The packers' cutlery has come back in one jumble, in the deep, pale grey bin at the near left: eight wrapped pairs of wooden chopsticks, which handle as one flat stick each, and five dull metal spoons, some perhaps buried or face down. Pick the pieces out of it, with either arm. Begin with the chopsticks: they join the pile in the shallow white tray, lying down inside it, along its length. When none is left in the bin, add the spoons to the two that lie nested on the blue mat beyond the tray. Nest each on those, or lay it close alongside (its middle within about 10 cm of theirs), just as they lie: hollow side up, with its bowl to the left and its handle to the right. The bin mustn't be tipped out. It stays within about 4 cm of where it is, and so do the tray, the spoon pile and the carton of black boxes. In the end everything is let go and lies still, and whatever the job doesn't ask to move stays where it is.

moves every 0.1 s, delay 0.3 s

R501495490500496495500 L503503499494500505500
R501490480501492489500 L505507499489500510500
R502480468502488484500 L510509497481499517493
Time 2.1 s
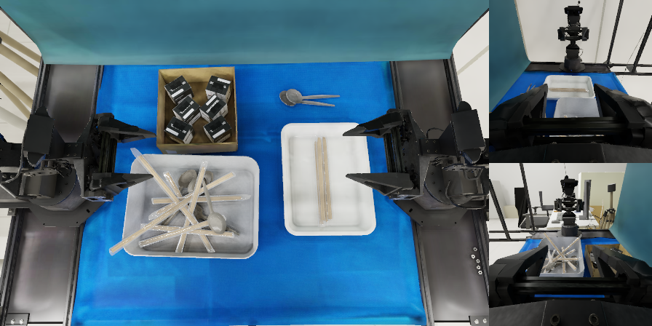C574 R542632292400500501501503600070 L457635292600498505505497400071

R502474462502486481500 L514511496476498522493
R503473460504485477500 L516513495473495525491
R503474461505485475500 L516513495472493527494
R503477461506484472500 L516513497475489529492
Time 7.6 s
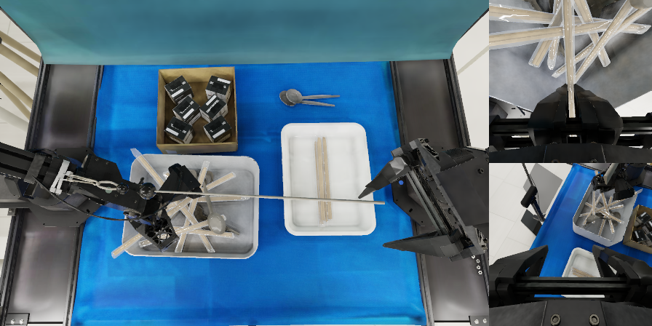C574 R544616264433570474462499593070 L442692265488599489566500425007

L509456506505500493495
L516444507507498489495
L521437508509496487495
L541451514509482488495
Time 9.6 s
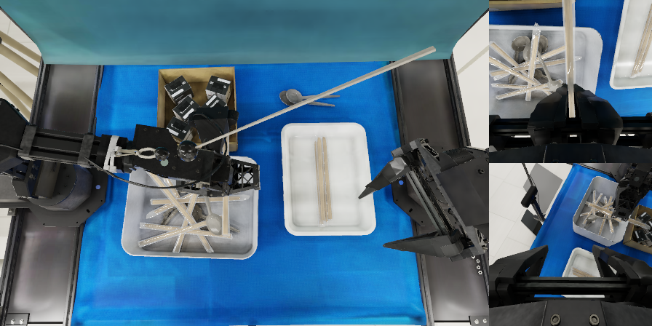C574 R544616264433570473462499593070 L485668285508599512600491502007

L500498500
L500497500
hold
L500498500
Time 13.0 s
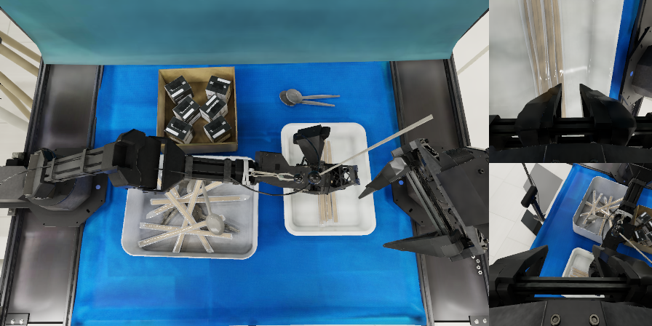C574 R544616264433570473462499593070 L555705296554582518583445501026

L465429487
L452438483
L445462478505513507500
L444479475509526515500
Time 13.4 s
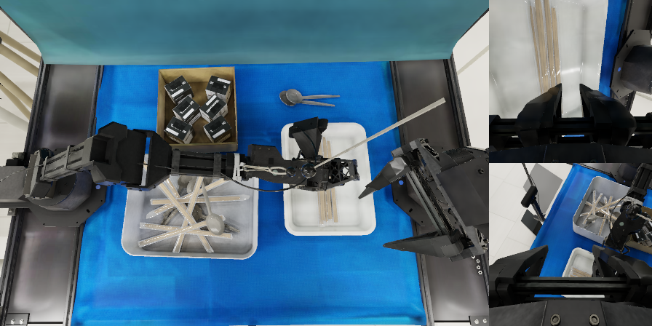C574 R544616264433570473462499593070 L551694296553582518584445502026

L439494475510534520500
L434498477509536521500
L431500475507538520500
L429500473505539520500
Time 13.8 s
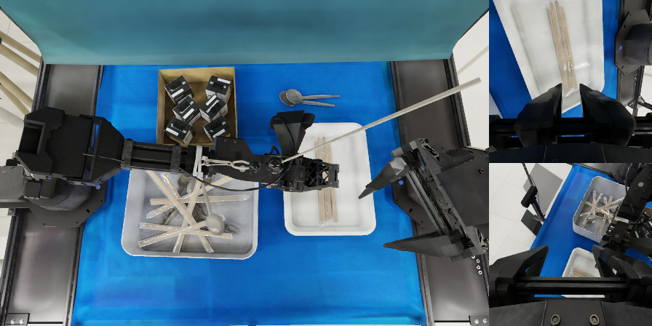C574 R544616264433570473462499593070 L532678291548586515587455481026

L428502474502541519505
L428503474500541518505
L431503476498542516500
L433504477495542515500
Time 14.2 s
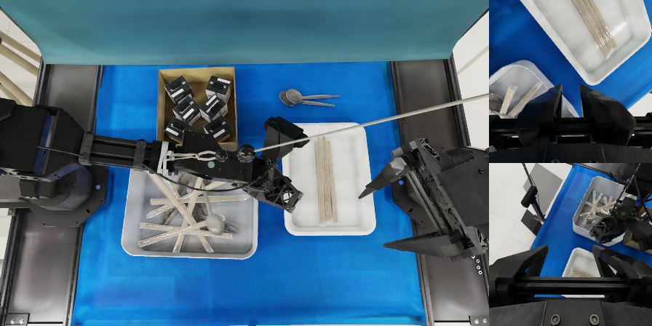C574 R544616264433570473462499593070 L512678285533594506578477442026

L434508477495530512500
L433511477496518508500
L444513480498509505500
L455515483499505503500
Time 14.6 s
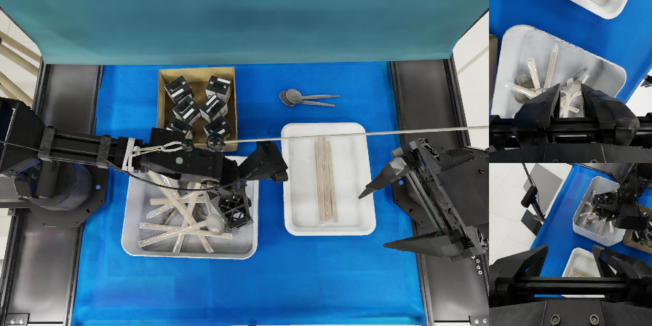C574 R544616264433570473462499593070 L487677277512599491536487408030

L473514489499502503500
L485510494
L492508497
L493507497
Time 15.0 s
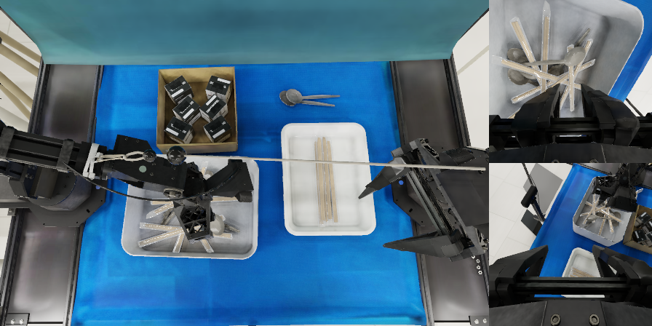C574 R544616264433570473462499593070 L472679272507599488526486404030

L493506496
L494507497
L495505497
L496503497
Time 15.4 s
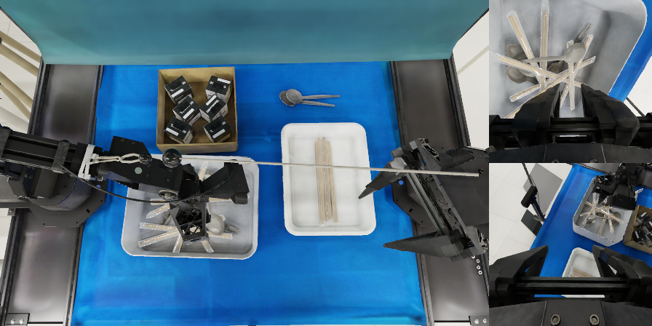C574 R544616264433570473462499593070 L469680271507599488525486404030

L498503498
L499502500
hold
hold
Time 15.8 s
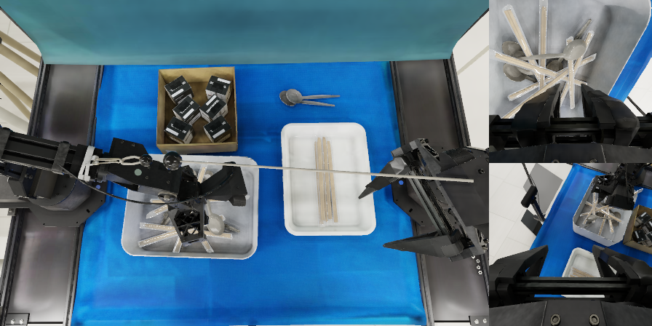C574 R544616264433570473462499593070 L468681270505599487525486404030

L498514499498498492500
L497527497496497484500
L498537496493495476493
L499541495492495471493
L501535496495496479500
L504527497498496489500
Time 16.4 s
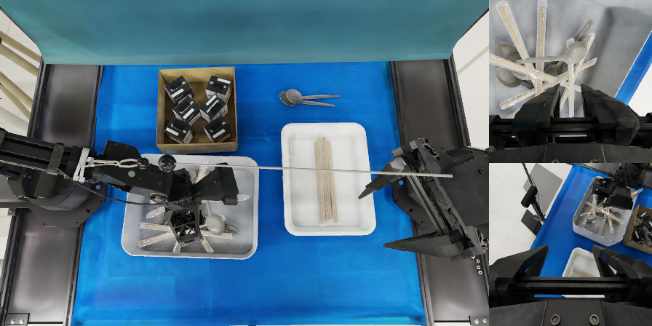C574 R544616264433570473462499593070 L467688269517597485526480405029

L506523497499498497500
L506523496
L505515498
L503508499
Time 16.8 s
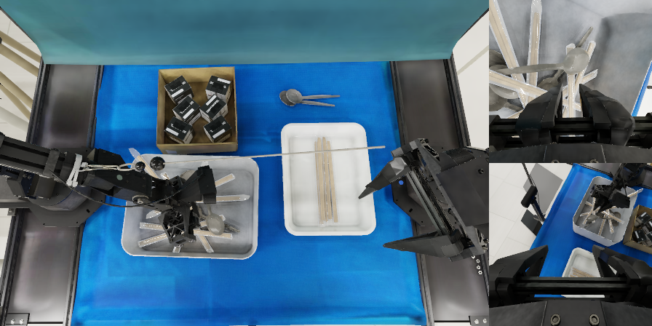C574 R544616264433570473462499593070 L468699268539590481524470408024

L502503499500500500477
L501501499500501499477
L501501499500501499490
L501501500501501500495
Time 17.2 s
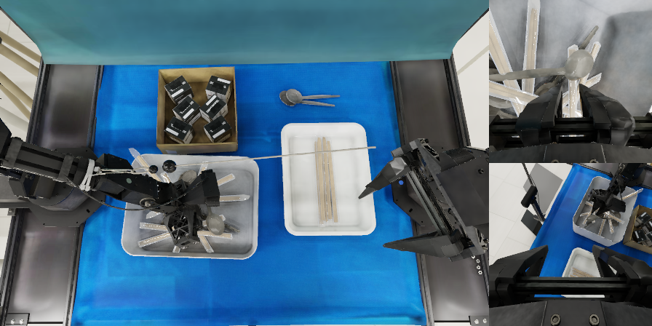C574 R544616264433570473462499593070 L469704267539590480525469408017

L500502500501500501495
L500500500500500500495
L501497499498501507495
L502495500495500515495
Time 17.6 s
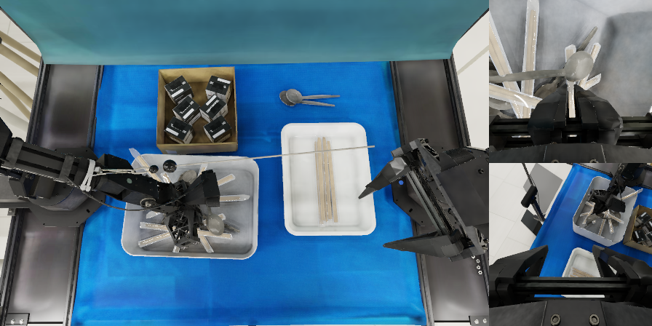C574 R544616264433570473462499593070 L469704267539590480524469408007

L503492502493499523495
L502490504492499527495
L500490504491499530495
L498490503491498531495
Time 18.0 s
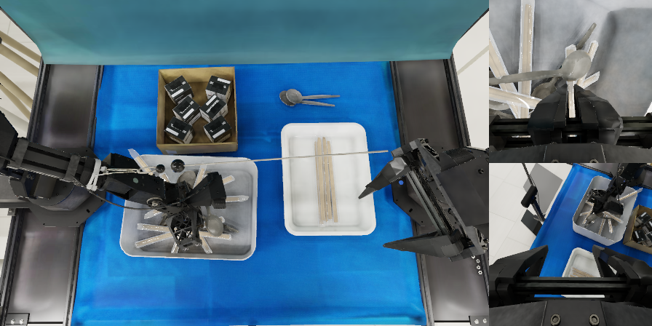C574 R544616264433570473462499593070 L469704265531592477525469408007

L487487502494498522495
L478482501497499512495
L477471501500499501495
L478460504502499495495
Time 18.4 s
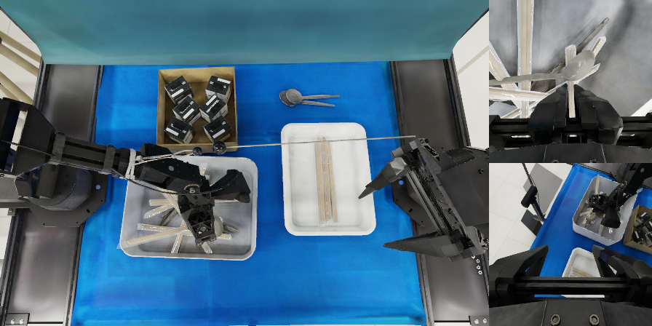C574 R544616264433570473462499593070 L466702265493594466538471412007

L487447507503499488495
L493441508504499486495
L503441513506495486495
L509446517507492487495
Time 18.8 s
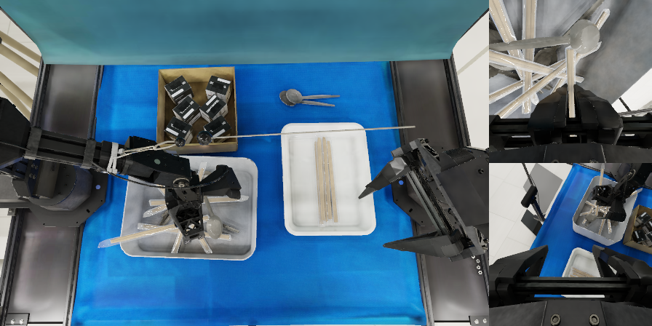C574 R544616264433570473462499593070 L459692266492594466539471412007

L525459525511473496495
L535471531513456504495
L543483537514447506495
L547489540514444505495
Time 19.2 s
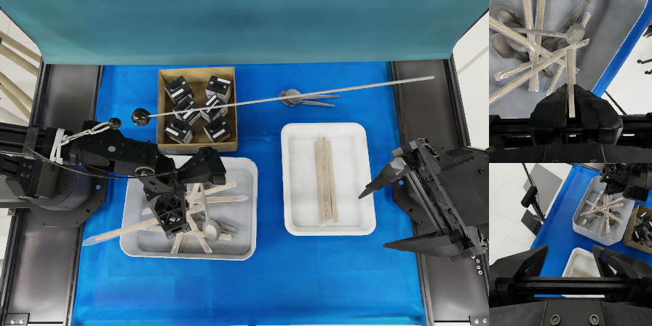C574 R544616264433570473462499593070 L460674270507596473543473414007

L546491540514446502495
L545491540514449499495
L535491532511461498495
L526492527508471497495
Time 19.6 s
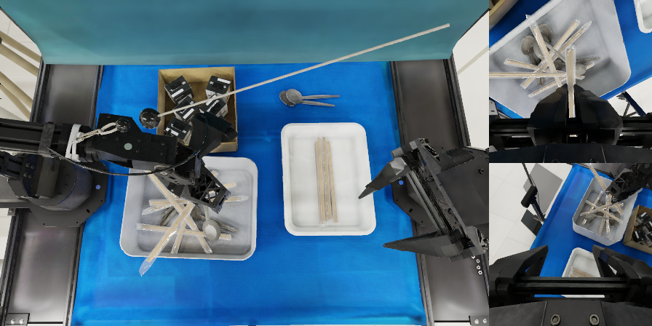C574 R544616264433570473462499593070 L473669281509599495589490456007

L515492517505484497495
L508494512503492498495
L504494508501496499495
L503494507501497499495
